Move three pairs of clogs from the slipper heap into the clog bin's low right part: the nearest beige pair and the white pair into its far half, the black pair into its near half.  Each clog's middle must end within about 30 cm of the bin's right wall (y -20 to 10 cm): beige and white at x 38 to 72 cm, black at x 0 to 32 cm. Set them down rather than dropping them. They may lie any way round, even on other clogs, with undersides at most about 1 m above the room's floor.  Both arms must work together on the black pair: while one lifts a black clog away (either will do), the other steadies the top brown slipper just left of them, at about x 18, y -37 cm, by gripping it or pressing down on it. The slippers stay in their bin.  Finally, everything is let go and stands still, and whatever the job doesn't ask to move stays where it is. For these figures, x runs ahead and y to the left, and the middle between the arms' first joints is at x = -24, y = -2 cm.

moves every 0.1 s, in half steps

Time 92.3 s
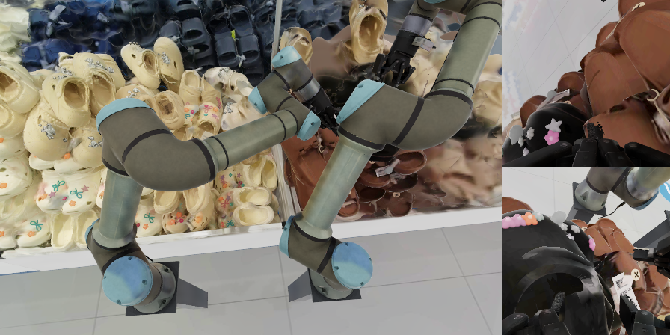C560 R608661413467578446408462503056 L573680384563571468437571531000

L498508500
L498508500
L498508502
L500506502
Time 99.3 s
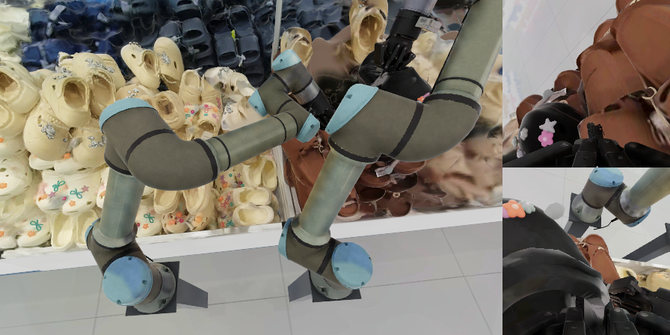C560 R596639400473582450407465492019 L574683385564570469437571532000

R475424486510492499490 L498508500
R484452493506494498490 L498508500
R492480498 L498508500
L498508500
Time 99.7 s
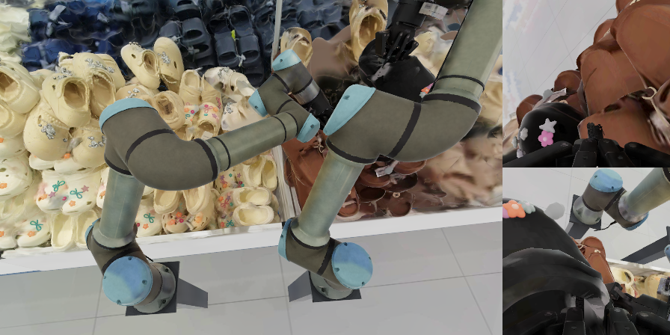C560 R592629399476585453407466486019 L574683385564570469437571532000

L498508500
L498508500
L498508500
L498508500
L498508500
L498508500
L498508500
L498508500
L484484497
L470460496
L440438490502498500500
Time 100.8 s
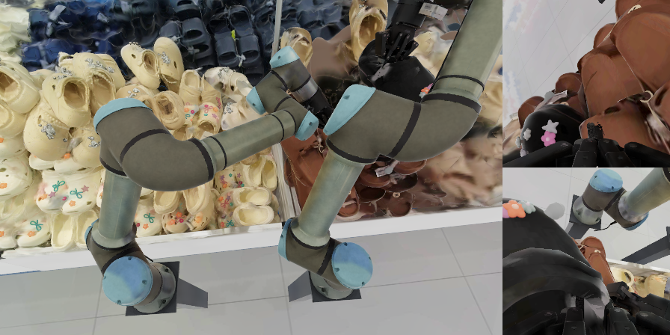C560 R592630399476585452407466487019 L571679384563571468436571531000

L423434485506498500500
L405434480508496502500
L401434480506496502500
L397434478506496502500
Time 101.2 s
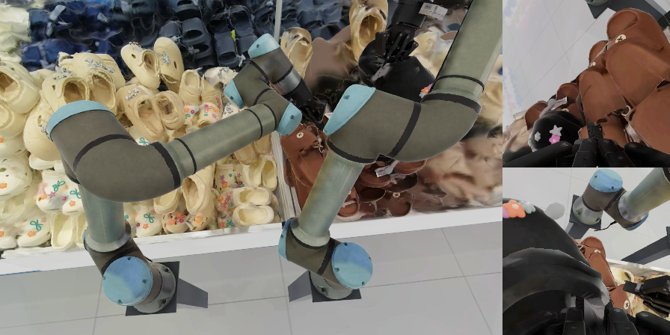C560 R592630399476585452407466487019 L556669382563572472435569533000

L397436478506496502500
L397436478508496504500
L397436478508496504500
L397436478508496504500
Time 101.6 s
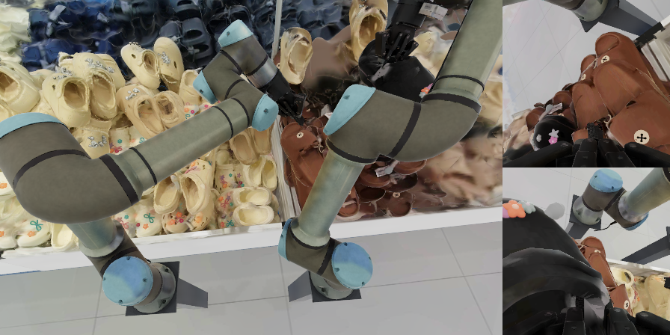C560 R592630399476585452407466487019 L535655377562575478433565534000

L397436478506496502500
L397436478506496502500
L397436478506496502500
L395438478508496504500
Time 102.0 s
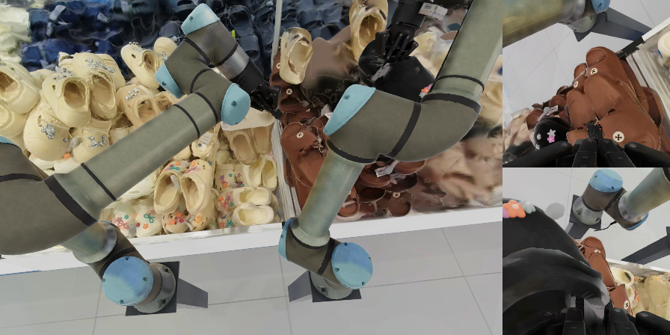C560 R592630399476585452407466487019 L517643373561577482431563535000

L395438478506496504500
L397438476506496504500
L397436476506496502500
L397434478508496502500
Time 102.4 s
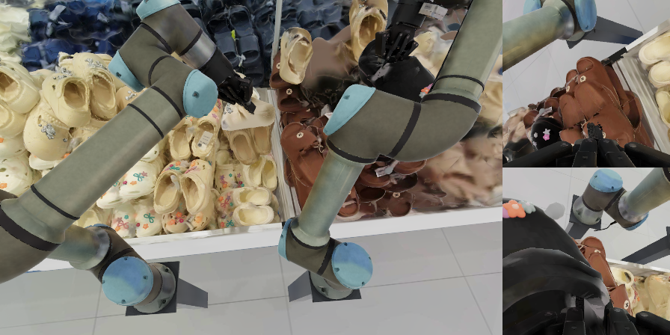C560 R592630399476585452407466487019 L498632369560579487428560536000

L397434478508496502500
L399436478508496502500
L399436476508496502500
L397436478506496502500
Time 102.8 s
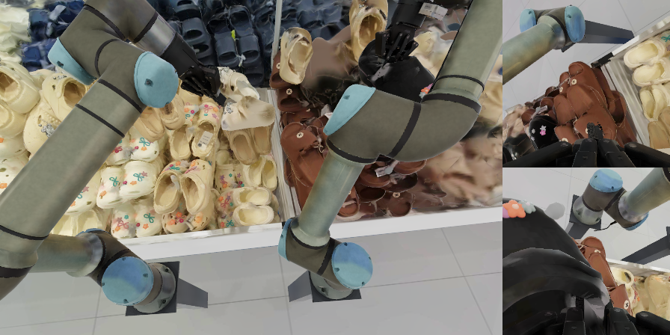C560 R592630399476585452407466487019 L479620365558581492426557537000

L397436478506496504500
L397436478506496504500
L397436476508496504500
L397436476508496502500
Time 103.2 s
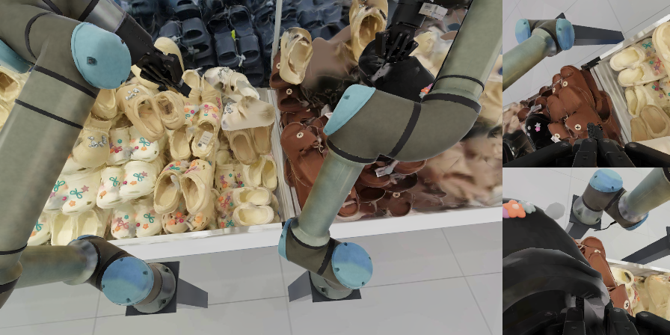C560 R592630399476585452407466487019 L460609361556583497424553537000

L397436476508496502500
L437460484
L474482492
hold
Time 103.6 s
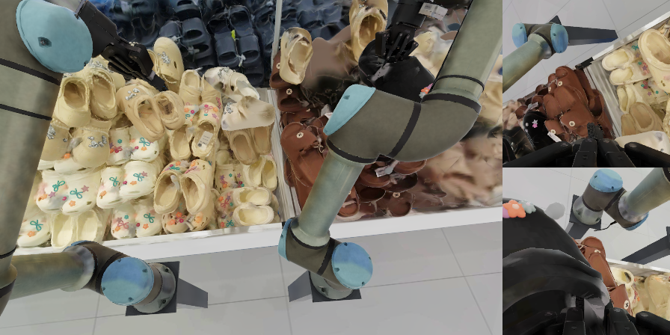C560 R592630399476585452407466487019 L450602359556583500423552537000

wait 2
R492500500
R468502498
R432506492
R395508484
R363512472500500502490
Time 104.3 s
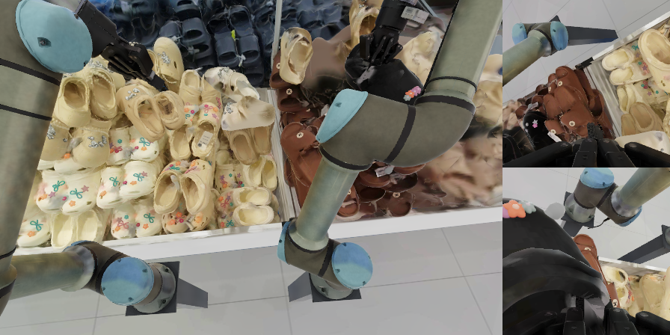C560 R579631397476584452407466487019 L450602359556583500423552537000

R340518456
R324526435498498502490
R315536415
R312544394496498502490
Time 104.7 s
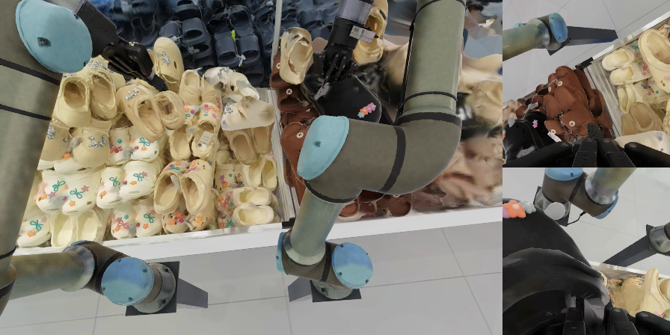C560 R546637385475583451408464486019 L450602359556583500423552537000

R317552375
R328560355494498502490
R345564342494498502490
R366568336492498502490
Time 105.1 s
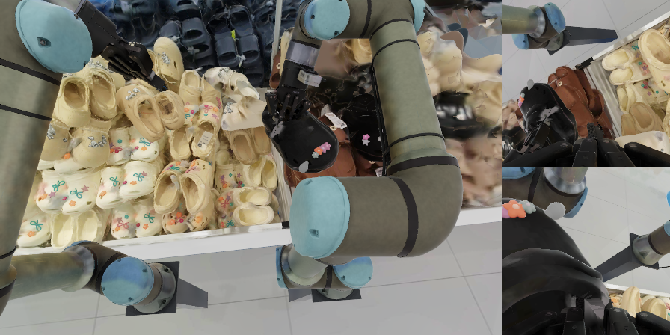C560 R516649359475581447408463486018 L450602359556583500423552537000

R388568337494500502490
R409568344494498500490
R430562360494498500490
R449554381494498500490
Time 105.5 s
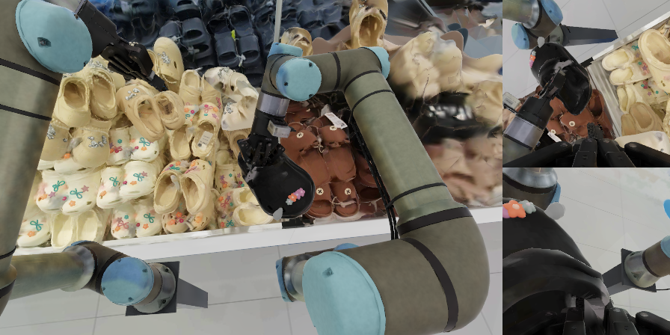C560 R499661331475579443408462487019 L450602359556583500423552537000

R465540408
R481526443
R492510473
R498502494
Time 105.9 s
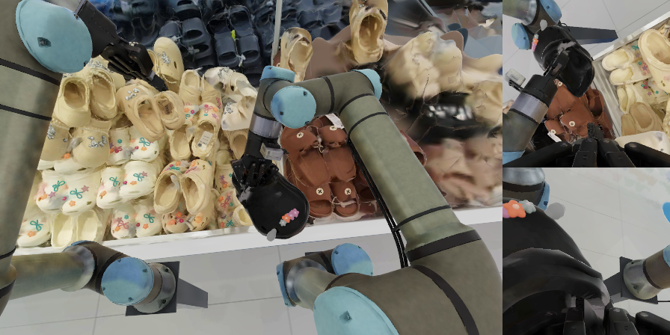C560 R496666322475578443408462487019 L450602359556583500423552537000

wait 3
R500508508500496500490
R496538536502488500490
R492580572504474500490
R486626601506460500490
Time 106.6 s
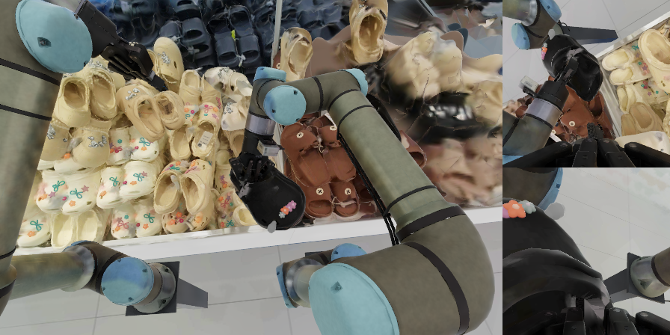C560 R495675330481579442410462477019 L450602359556583500423552537000

R481666613506450502490
R477698615506444502490
R476720603506442504490
R479730585504440502490
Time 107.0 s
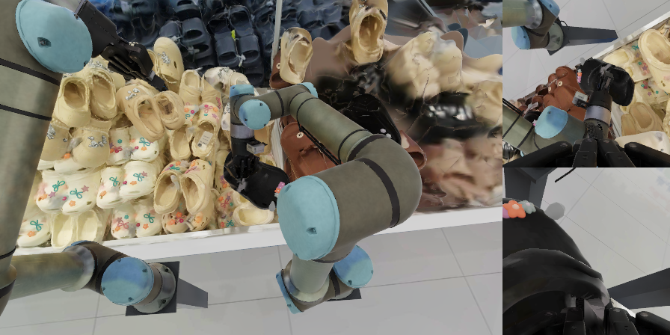C560 R491706348498581442422462450019 L450602359556583500423552537000

R482724563504444502490
R487700541502452502490
R493658524500462502490
R499600510498476500490
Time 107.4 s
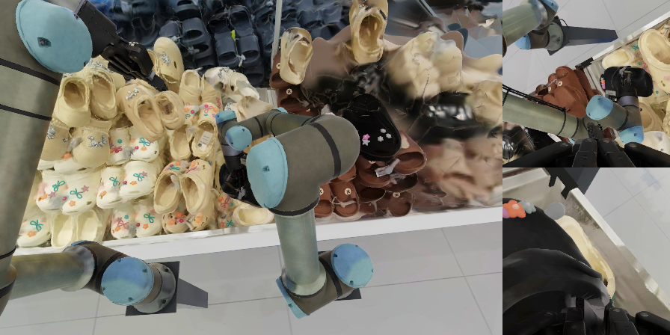C560 R488745358516582445444462427019 L450602359556583500423552537000

R500544502498488500490
R500510502
hold
hold
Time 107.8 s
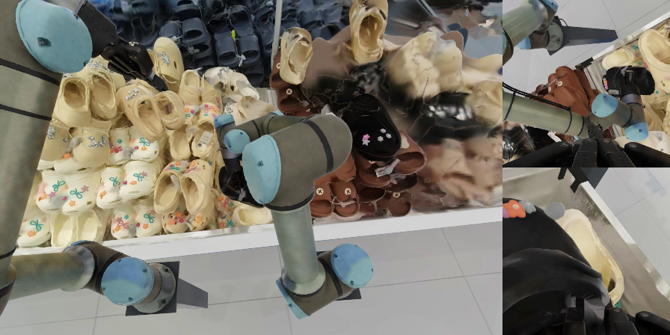C560 R488748358517582445446461425019 L450602359556583500423552537000

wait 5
R500502500
R500504500
R500506500
R500506500
R500506498
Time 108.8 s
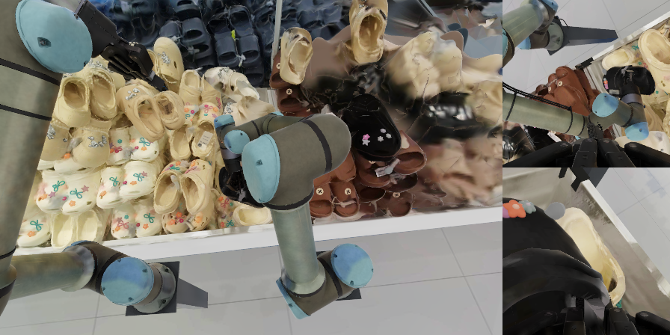C560 R488749358517582445447461425019 L450602359556583500423552537000

R502506498
R502508498
R502506500
R500504500
